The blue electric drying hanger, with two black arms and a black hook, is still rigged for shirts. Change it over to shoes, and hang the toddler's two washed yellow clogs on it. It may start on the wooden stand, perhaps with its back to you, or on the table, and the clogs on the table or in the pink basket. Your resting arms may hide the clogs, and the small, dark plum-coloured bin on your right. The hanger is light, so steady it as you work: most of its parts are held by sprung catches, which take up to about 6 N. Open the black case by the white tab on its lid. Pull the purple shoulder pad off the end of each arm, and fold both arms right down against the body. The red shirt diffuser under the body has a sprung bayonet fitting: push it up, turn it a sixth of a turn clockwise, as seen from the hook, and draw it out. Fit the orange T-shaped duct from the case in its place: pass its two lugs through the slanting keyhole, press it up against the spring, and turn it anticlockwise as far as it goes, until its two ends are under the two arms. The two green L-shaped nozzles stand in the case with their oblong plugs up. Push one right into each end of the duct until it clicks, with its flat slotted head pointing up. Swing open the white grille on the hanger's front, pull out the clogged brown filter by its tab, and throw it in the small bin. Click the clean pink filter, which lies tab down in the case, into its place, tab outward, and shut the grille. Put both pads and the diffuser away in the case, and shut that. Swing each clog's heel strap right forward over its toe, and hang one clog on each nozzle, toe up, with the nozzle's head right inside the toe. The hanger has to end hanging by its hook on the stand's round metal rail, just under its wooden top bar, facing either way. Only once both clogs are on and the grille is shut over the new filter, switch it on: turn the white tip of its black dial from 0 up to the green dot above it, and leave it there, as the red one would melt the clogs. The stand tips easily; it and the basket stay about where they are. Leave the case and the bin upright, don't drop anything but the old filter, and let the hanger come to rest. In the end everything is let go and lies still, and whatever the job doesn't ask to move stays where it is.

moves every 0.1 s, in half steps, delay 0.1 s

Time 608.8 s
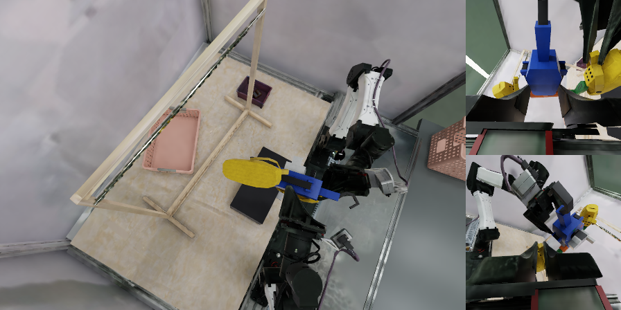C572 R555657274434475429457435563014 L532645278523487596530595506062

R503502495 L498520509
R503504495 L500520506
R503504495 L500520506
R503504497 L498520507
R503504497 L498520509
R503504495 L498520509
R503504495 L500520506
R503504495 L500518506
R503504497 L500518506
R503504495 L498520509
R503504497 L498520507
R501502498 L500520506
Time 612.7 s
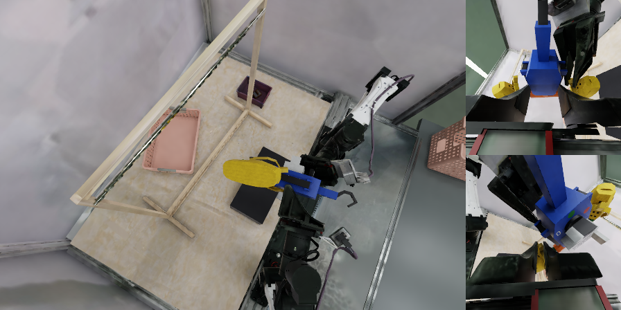C572 R537662281435482426453433558014 L532647279523488597530595505062

R498506501
R499500502497502503490
hold
hold
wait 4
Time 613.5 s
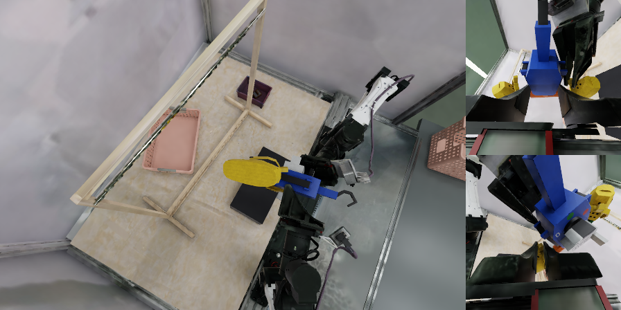C572 R537662281435481426454433558014 L532647279523488597530595505062

hold
hold
hold
hold
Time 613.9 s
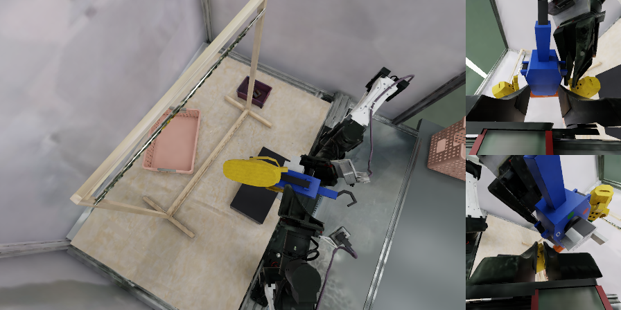C572 R537662281435480426454433558014 L532647279523488597530595504062

hold
R501506502
R503510503
R505514503498500501490
R507512502496498501490
R505506503496500501521 L500494500
R505498503496500501521 L500492500
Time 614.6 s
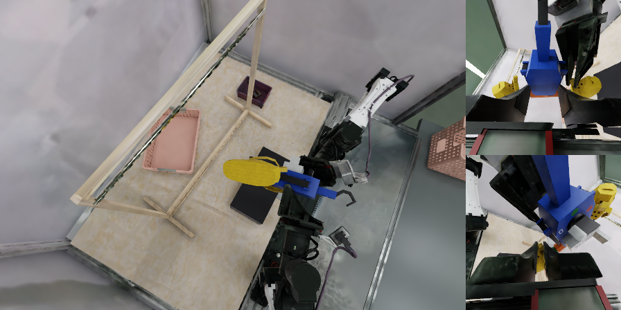C572 R537665281435480427454433559014 L532649279523490597530595503062

R504496501498500499520 L500492500
L499490498
R501508502 L499488496
R501508502 L499488498
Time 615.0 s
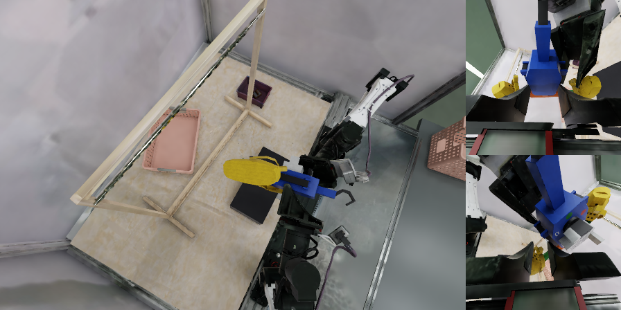C572 R537663281435478427455434560033 L532649279523491597530595502062

R501508502 L499488498
R501508502 L499488496
R501508502 L499488498
R504512507 L499488498
R508520514503502495500 L499488496
R525526531505502495500 L499488498
R536536542505500495500 L499488498
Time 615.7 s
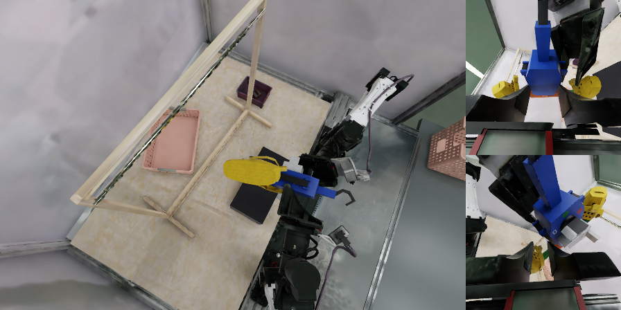C572 R538663283435477428456434561033 L532649279523491597530595502062

R543536551512498497500 L499486496
R543534552519494501500 L499486496506502500490
R532510543533488508500 L499484498503502495490
R520492536543482515500 L501480498501504489490
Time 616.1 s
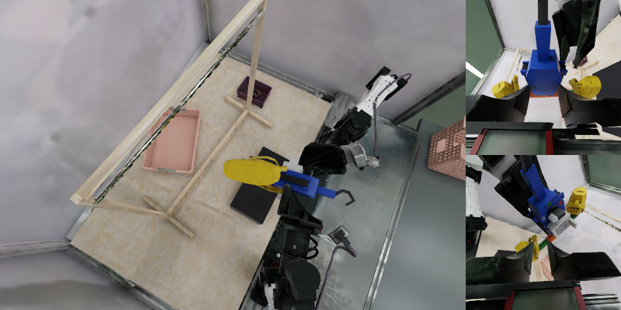C572 R545661293436472429459434563033 L532649279523491597530595501062

R508482521557474520500 L499478498495508474490
R506466509565466524500 L496468495492510463490
R511462501569458527494 L495454491490512447490
R515468496571452526494 L497450488487514437490
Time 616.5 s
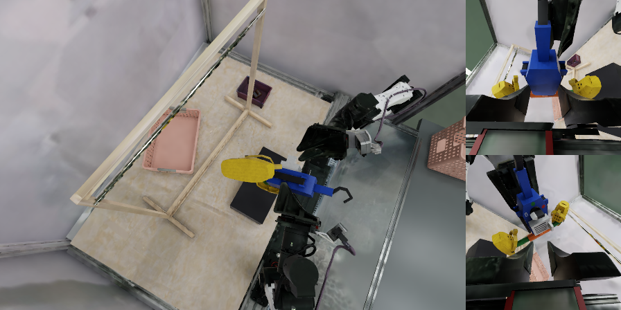C572 R544653303439478424470418548033 L531651281523496597541591495062

R520472497569450525495 L505452486485518431490
R524474496564450522500 L508456485482520428490
R525480487550454515500 L514462484480522427490
R524486481540458510500 L516466481477522423490
